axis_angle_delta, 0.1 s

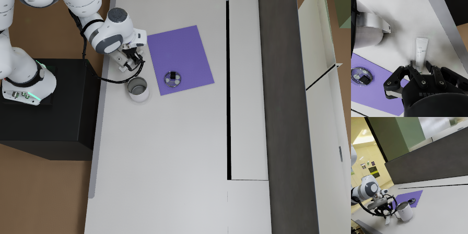R 375 177 16, 0 1 -100, -73 68 1, 50. Camera 591 -474 1210, -1 29 -96, 100 1 0

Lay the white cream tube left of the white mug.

position: -0.1 -0.1 0.4; rotation: -0.46 0.19 0.87 0.4; gripper: 5.0
